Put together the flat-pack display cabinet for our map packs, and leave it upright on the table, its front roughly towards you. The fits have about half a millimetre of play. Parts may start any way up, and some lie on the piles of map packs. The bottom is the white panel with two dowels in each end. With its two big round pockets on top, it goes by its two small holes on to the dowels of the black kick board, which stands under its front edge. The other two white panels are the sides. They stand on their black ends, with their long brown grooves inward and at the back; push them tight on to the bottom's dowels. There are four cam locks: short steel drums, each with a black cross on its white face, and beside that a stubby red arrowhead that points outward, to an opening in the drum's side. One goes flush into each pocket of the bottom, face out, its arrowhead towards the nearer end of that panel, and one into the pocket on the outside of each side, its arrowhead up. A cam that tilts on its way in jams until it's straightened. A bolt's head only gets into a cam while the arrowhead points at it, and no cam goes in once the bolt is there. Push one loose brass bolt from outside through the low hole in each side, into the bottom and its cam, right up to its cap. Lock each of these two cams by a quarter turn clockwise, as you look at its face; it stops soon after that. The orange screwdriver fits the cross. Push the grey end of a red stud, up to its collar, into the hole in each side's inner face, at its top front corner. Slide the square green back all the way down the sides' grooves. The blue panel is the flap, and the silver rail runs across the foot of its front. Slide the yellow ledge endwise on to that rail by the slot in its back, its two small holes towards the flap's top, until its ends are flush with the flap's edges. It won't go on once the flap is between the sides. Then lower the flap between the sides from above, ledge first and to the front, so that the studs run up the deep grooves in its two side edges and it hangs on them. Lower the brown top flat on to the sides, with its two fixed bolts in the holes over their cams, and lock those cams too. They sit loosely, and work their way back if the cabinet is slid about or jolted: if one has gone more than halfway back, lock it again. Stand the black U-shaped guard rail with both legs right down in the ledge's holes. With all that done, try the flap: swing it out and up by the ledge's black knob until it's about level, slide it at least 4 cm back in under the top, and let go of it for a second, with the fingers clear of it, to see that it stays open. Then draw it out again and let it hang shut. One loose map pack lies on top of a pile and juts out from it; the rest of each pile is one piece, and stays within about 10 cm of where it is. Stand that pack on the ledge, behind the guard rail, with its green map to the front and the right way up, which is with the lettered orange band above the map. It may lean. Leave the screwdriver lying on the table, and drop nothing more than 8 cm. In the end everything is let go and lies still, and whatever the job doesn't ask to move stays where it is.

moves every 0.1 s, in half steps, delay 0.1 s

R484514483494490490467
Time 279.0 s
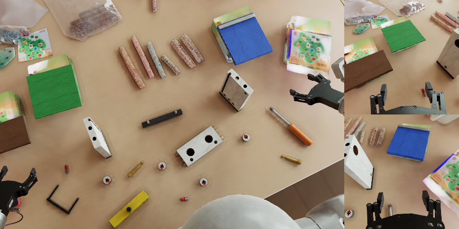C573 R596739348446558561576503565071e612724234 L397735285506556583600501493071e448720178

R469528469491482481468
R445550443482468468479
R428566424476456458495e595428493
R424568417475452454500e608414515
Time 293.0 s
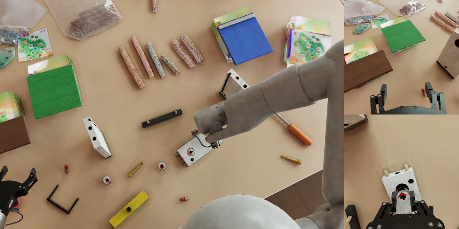C573 R531772315510599504536501407024e581651318 L397735285506556583600501493071e448720178

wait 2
R500510500501504498490
R501522498501506496490
R502518494
R500510494
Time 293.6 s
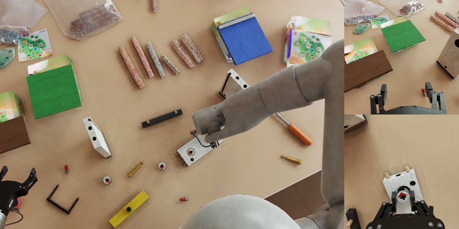C573 R531774315511599505534501406024e581653318 L397735285506556583600501493071e448720178

R499504498
R498504499
R500504500
R501504498
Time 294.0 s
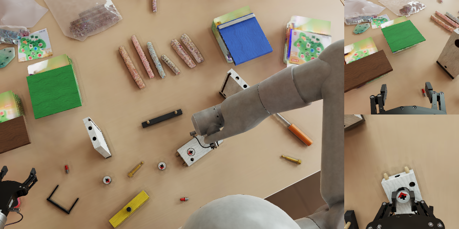C573 R531775315511599505534501406024e580654318 L397735285506556583600501493071e448720178

R499506498
R498506499
hold
hold
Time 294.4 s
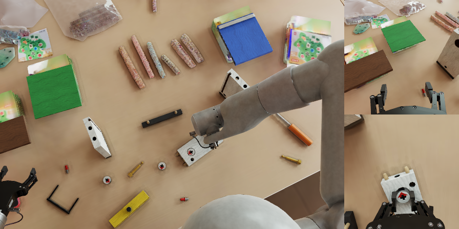C573 R531776315511599505534501406024e580654318 L397735285506556583600501493071e448720178

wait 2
R500504500
R500508500
R500506500500500500514
R500502500500500500510
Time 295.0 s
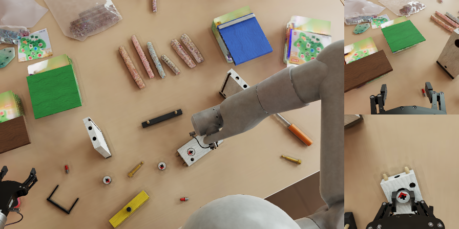C573 R531777315511599505534501406024e579655318 L397735285506556583600501493071e448720178

R500500500500500500508
hold
hold
hold
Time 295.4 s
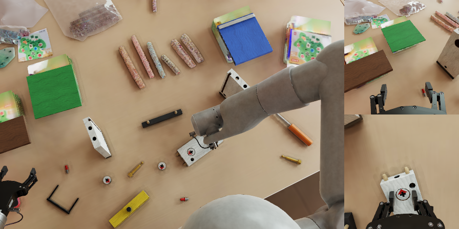C573 R531777315511599505534501406032e580655318 L397735285506556583600501493071e448720178

hold
R498486499
R496470499
R496462499
R496462501
R498476499
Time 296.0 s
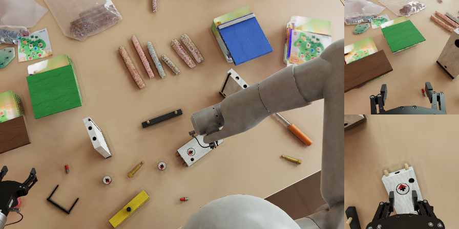C573 R531772315511599505534501406032e580652318 L397735285506556583600501493071e448720178

R498490499
hold
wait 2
R506474508500512506500 L520482510496504499500
R509450519503524513500 L538464521493508496500
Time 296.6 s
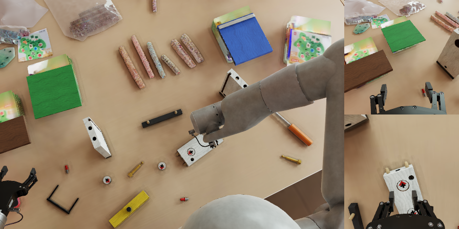C573 R530769315510599504533501405032e583650317 L397735285506556582600500493071e447720178

R516418538506538522500 L565436537491514495500
R521398543509548527500 L583422546490516493500e425460508
R523388552510554532500e627462446 L594424549489518495500e417452516
R523386552509556534500e617462437 L594442543484520498500
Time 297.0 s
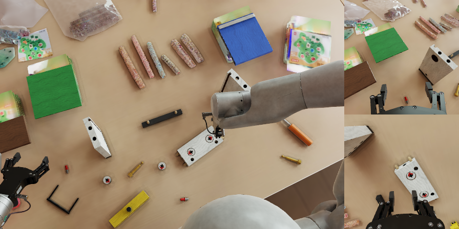C573 R534753321496600507503507400032e603646312 L412722292517561577599493484071e436714180

R526386563514558533500 L602456543486522498500
R529394566513558535500 L605468542488522499500
R531422567510554532500 L611486535487524501500
R531448567508550529500 L622498530483526502500e410388539
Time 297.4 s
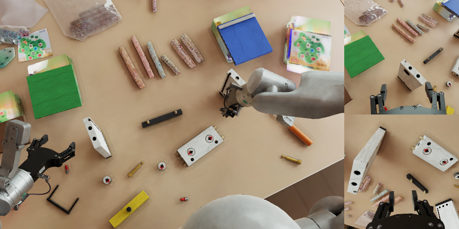C573 R539732333479596519461510409032e625643299 L432714301529567568595488471070e421703187

R536486572509548527500 L632508524482528503500e426408565
R541514576507546527500 L627514523484528506500e445434584
R541528561502538521500 L617520518489528509500
R537530554504532516500 L614524515493526509500
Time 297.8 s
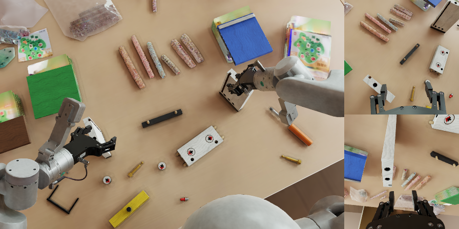C573 R546729347468589534432503427032e635648290 L458716306540575553588485456070e408689200

R521520529502518509500 L618532510496528507500
R511510505 L615542505495528509500e500500596
L608554499495526511500e510508590
L601562497497526512500
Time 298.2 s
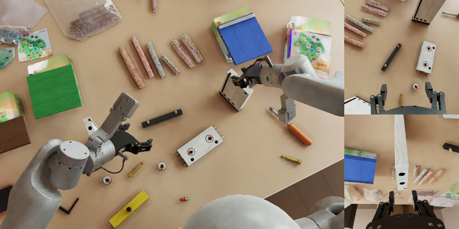C573 R549732353467586539424500435032e637651288 L481725307543580542580488441070e407689218

L591572492497524510500
L582578490498520508500
L575596485500520508500e524514548
L574612481499520510500e524512548
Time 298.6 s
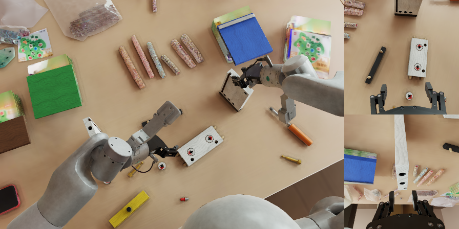C573 R549732353467586539424500435032e637651288 L499740307543583535570494429070e413696231

L560618479499518512500
L559616483500518508500
L545596481498514508500
L536574483498510506500
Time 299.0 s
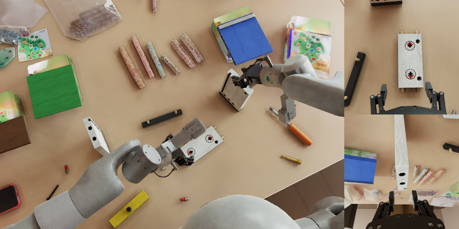C573 R549732353467586539424500435032e637651288 L511763304541586531561499421070e419700239

L521538493
L506514493
hold
hold
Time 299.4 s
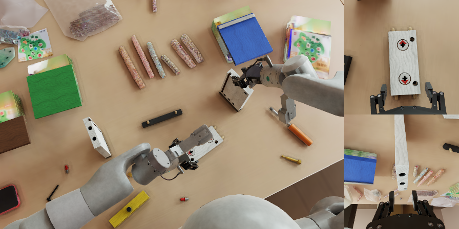C573 R549732353467586539424500435032e636651289 L514770303541587529558500419070e422703242

hold
R494516507 L509518505
R486534515 L516532511
R483544516 L522542512
R483548516 L523544515
R484542512e478516527 L520538512
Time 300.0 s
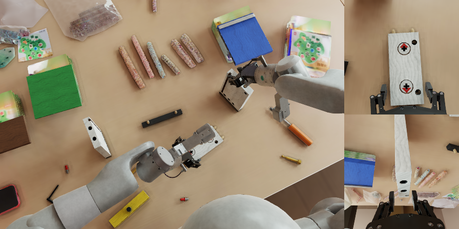C573 R547738356467586539424500436032e633651293 L517777305541586530558500419070e425705244

R487536511e481520522 L516532509
R493524504498498499467 L509520505500500500495
R496510499498498499467 L504510499500500500495
R498498501500500500480 L502502499500500500460
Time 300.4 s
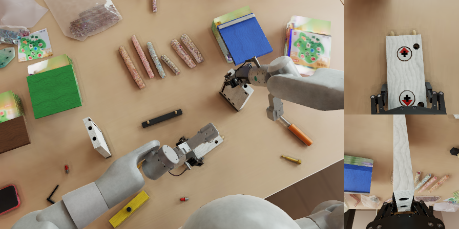C573 R545744358467587538424500435020e630653297 L519782307541587530558500419068e428707246

R498498501500500500481 L502500499500500500460e499490510
R498498501500500500481 L500500500500500500460e497490510
R498498501502500501481 L500500500500500500460
L500500500500500500460
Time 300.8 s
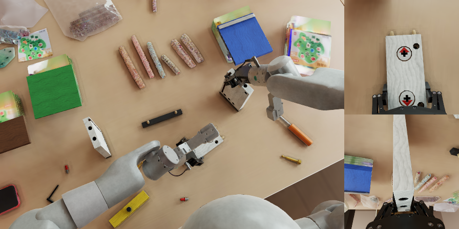C573 R545744358468587538424500435020e630653297 L520782307541586530558500419064e428706247

hold
hold
hold
hold
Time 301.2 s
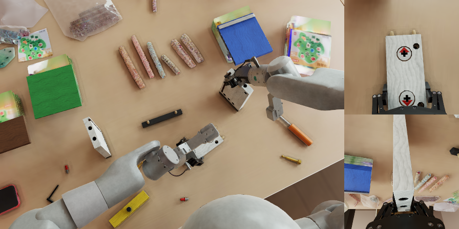C573 R545744358467587538424500435020e630653297 L520782307541586530558500419064e428706247

hold
L500484500
L500466500
R500482500 L492444512
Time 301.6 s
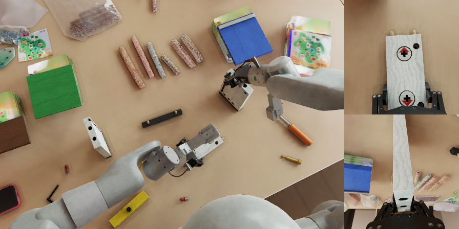C573 R545744358467586538424500435020e630653297 L520781306540587529558500419064e428705247

R500462500 L483432522502502499490
R464466502500512500490 L453454549502510499490
R430480505500524500490 L426478571502516501490
R391504497500530500490 L398494590503516505490
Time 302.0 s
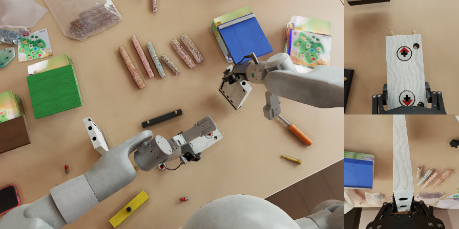C573 R541739359471587541419500441020e627652299 L515772311544586525553498415064e424698250

R376524497500536500490e379524585 L403494589503516503490
R389528490498526499490e388534566 L400494591503516503490
R411530486496520499490 L401494589502516501490
R454516493498510499490 L421494574502514501490e514484525
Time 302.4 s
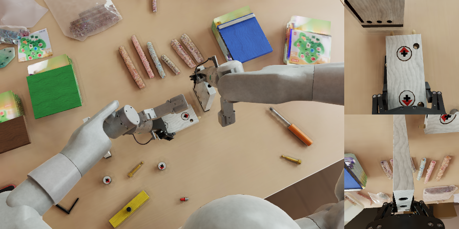C573 R520742359481586547407500462020e607654312 L495771328546586520541499409064e421686256

R481506495 L438494558501510502490e517496521
L475494530
L494494515
L503494505
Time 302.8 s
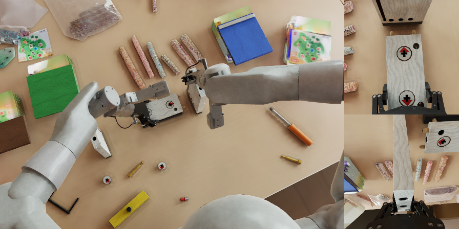C573 R516743358482587547406500465020e602656315 L485771337546587517535499406064e423684259

L503494505
L503494505
L503494505
L501496502
hold
